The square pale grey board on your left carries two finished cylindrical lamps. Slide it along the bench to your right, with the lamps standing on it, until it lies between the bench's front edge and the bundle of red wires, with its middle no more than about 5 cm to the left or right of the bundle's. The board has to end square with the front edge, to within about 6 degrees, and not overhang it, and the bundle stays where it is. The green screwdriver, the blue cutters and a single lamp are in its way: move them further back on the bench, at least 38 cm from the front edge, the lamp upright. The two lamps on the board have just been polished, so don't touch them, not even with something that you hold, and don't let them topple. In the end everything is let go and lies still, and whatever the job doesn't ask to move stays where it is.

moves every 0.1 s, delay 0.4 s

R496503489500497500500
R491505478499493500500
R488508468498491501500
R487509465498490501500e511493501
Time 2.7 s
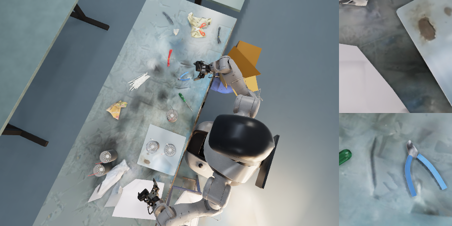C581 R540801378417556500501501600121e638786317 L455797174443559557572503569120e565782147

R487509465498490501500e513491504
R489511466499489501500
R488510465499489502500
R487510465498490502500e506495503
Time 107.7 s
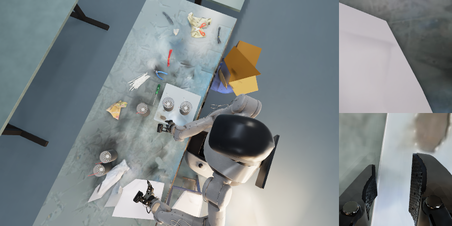C581 R489854286459583538515465592026e588796289 L444821162436564542555500584119e560759123

R506499491499500500514
R508499492
R508499495500500500495
R508501496500500500488e509501491
R507500496500500500491e510501490
R507500495
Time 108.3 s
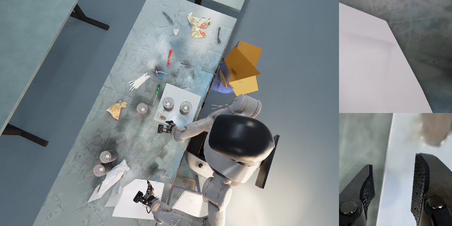C581 R491854284459583538515465593034e589796288 L444821162436564542555500584119e560759123

R503499496
R502499499
R503499501
R503500501
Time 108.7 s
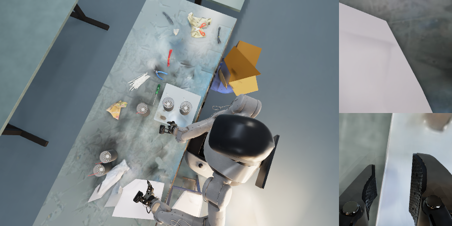C581 R494854283459583538515465592026e592796286 L444821162436564542555500584119e560759123

Re504500494
Re502499494
R500499497
R499499498
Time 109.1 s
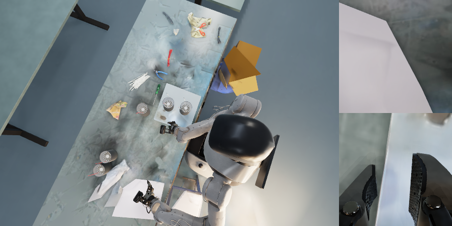C581 R495854283459583538515465593026e593796286 L444821162436564542555500584119e560759123

R499499498
R499499498
R499499498
R499499498
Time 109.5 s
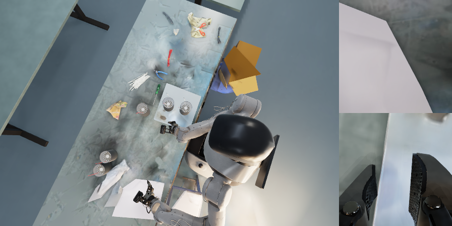C581 R495854283459583538515465592026e594796285 L444821162436564542555500584119e560759123

hold
hold
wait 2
R499501499
R499502498
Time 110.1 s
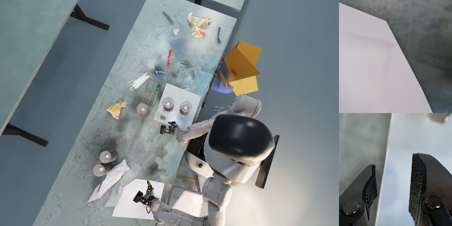C581 R495854283459583538515465593026e594796285 L444821162436564542555500584119e560759123

R500501503
R503502508501500500500
R504502510501501499500
R505502508e505500495
R505502509501502499500e505500494
R506503511502503499500
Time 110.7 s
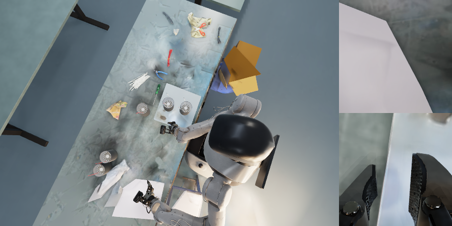C581 R495854283458583538515465593026e594796284 L444821162436564542555500584119e560759123

R506503513502503499500
R507503515502503499500
R507503517502503499500
R507503518502503499500
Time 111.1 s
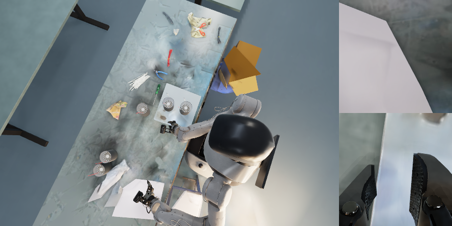C581 R495854284458583538515465592028e595796284 L444821162436564542555500584119e560759123

R507503519502503499500e506500498
R507503520502503498500e506500497
R507503520502503498500
R506503520502503499500
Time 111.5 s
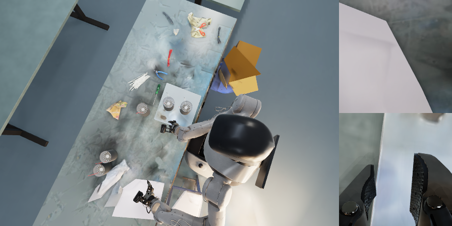C581 R496854285459582539516465592028e596796284 L444821162436564542555500584119e560759123

R506503520503503499500
R506503521503503499500
R500500500500500500500
R500500500
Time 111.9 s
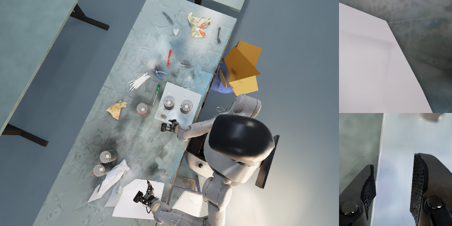C581 R497854287459583539516465592029e597796283 L444821162436564542555500584119e560759123

hold
hold
hold
R500502499
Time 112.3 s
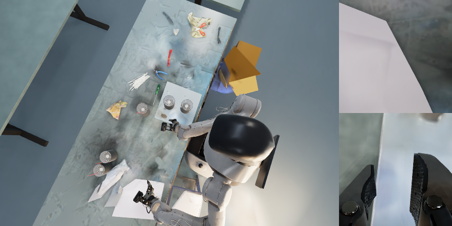C581 R497854288459583539517465592028e598796283 L444821162436564542555500584119e560759123

R500503497
R502503502
R503502507501501499500
R504502509
R505502511502502499500
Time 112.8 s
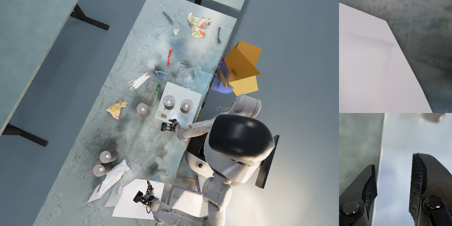C581 R497854288459583539517465592026e598796283 L444821162436564542555500584119e560759123

R506502512502502499500
R507503514503502498500
R507503515503503498500e504500497
R507503517503503498500e505500496
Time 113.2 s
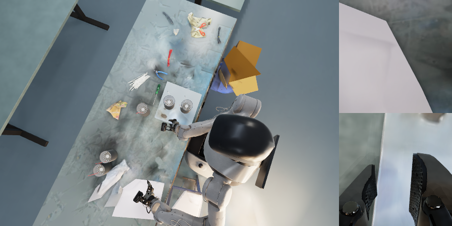C581 R497854288459583539517465592027e598796283 L444821162436564542555500584119e560759123

R507503517502503499500
R508503518502503499500
R508503519503503499500
R507503520503503499500
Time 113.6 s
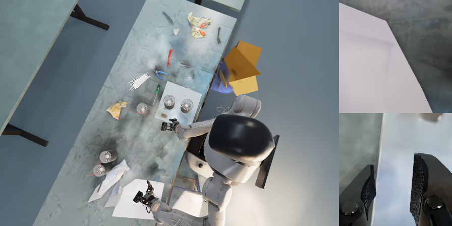C581 R498854289460582540517464592028e599796283 L444821162436564542555500584119e560759123

R507503520503503499500
R507503520503503498500
R500500500500500500500
R500500500
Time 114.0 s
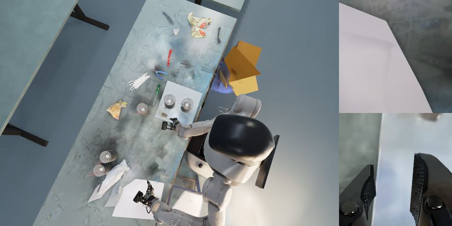C581 R499854291460582540518464592029e600796282 L444821162436564542555500584119e560759123

R500500500
hold
hold
R500502498
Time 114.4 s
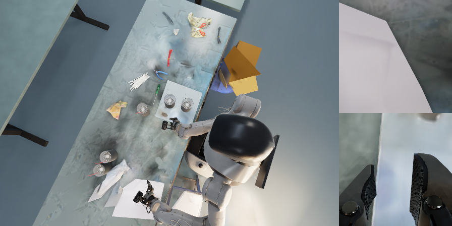C581 R499854291460582540518464592027e600796282 L444821162436564542555500584119e560759123

R499503496
R501503501
R503502507501501499500
R504502510
R505502511
R506502512502502498500
R507502514503503498500
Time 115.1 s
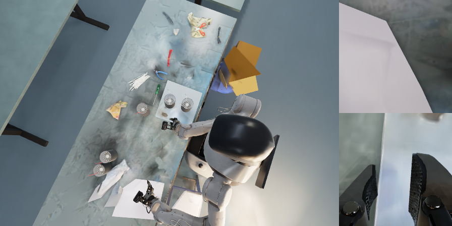C581 R499854291459582540518464591026e600796282 L444821162436564542555500584119e560759123

R507502515503503498500
R507503516503502499500e504500497
R507502517503502499500e505500497
R508503518502503499500
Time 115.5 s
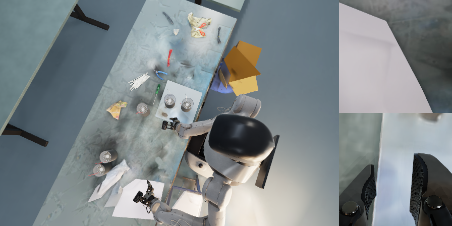C581 R499854291460582540518464592028e600796282 L444821162436564542555500584119e560759123

R507502519502504498500
R507502519502503498500
R506502519502503499500
R506502519503503499500
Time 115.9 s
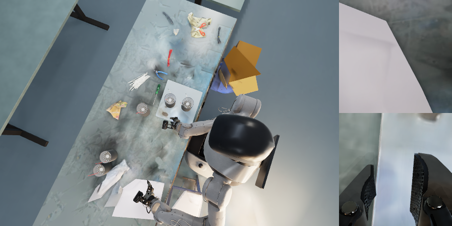C581 R500854292460582541518463591029e601796281 L444821162436564542555500584119e560759123

R506502519503503499500
R506502520503503499500
R507503522502503499500
R507503521502502499500e504500499
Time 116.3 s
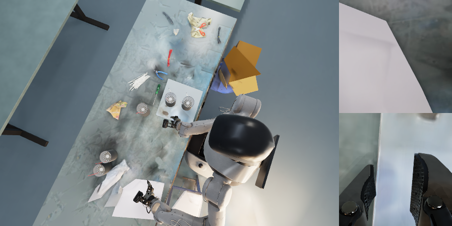C581 R501854295461582541519463591029e602796282 L444821162436564542555500584119e560759123

R507502521503502499500e504500498
R507502520503503499500
R507502519502503499500
R507502519502503499507
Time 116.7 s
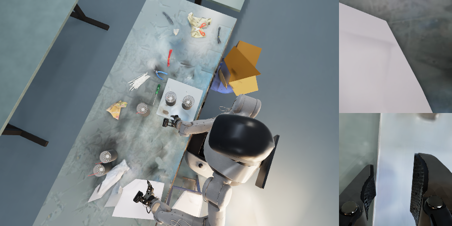C581 R501854297461582541519463591029e602797282 L444821162436564542555500584119e560759123

R507502520502503499500
R506502519502502499500
R507502520503502499500
R507502521503503499500
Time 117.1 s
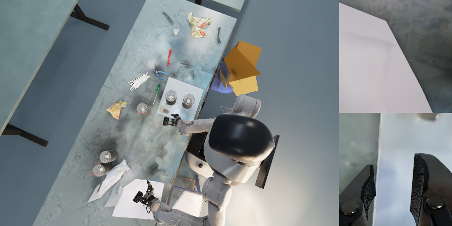C581 R502854299461582542520463591029e604796282 L444821162436564542555500584119e560759123

R507502521503503498500
R507502521502503498500
R507502519502502499500e503500499
R507502518503503499500e503500498
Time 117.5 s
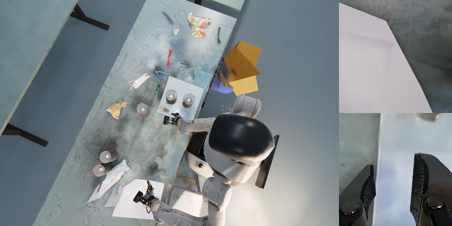C581 R502854301461582542520463591029e604797283 L444821162436564542555500584119e560759123

R506502514503503499500
R506502512502503499500
R506502512502502499500
R505502512502502498500
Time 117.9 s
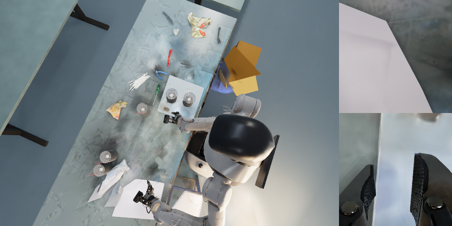C581 R503854304461582542520463591029e605797283 L444821162436564542555500584119e560759123

R505502512502502498500
R505502512502503499500
R505502512502503499500
R505502512502502499500
R506501514502502499500
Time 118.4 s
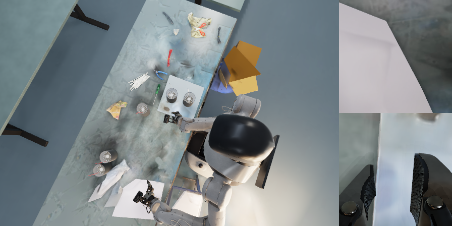C581 R503854304461582542520463591029e605797282 L444821162436564542555500584119e560759123

R506501516502502499500
R506501518502502499500
R506501519502502499500
R507500520503503499500
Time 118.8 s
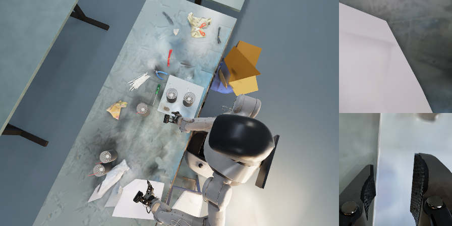C581 R503854304461582542520463591029e605797282 L444821162436564542555500584119e560759123

R507500521503503499500
R507500520503502499500
R507501520502502499500
R506501519e503500498
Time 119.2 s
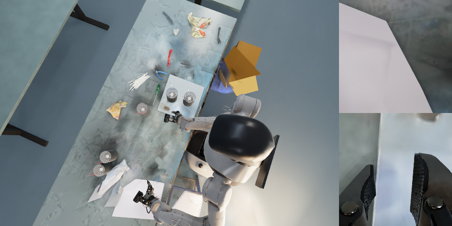C581 R504854306461582542520463591029e606797283 L444821162436564542555500584119e560759123

R507501520502502499500e503499497
R507500521503503499500
R500500500500500500500
R500500500
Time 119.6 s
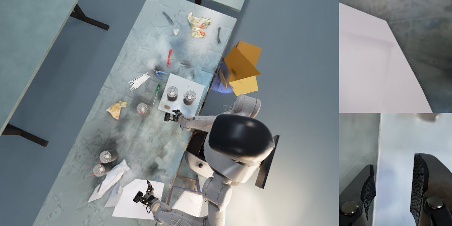C581 R504854308461582542519463591029e607797284 L444821162436564542555500584119e560759123

hold
hold
hold
R500501498
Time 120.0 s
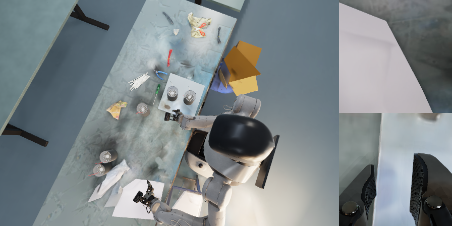C581 R505854308461583541519464591027e607797284 L444821162436564542555500584119e560759123

R499502496
R501502501
R503501507501501500500
R504501509501501499514
R505501511502502499500
R506501511502502499494
